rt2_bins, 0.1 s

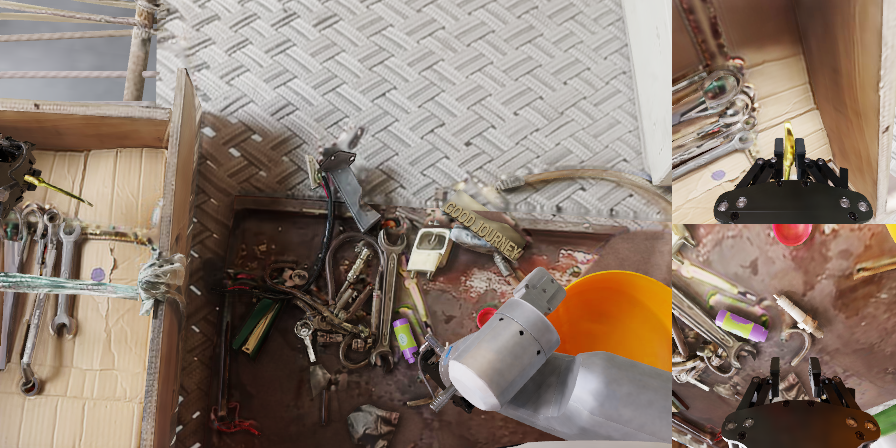R 238 -66 66, 3 9 -100, -72 -69 -8, 27. L 463 421 130, 35 -4 -93, 88 -34 35, 10. Camera 131 53 988, 31 0 -95, 1 -100 0

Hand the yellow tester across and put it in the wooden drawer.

0 128 127 126 125 129 125 155 127 127 120 127 135 130 255
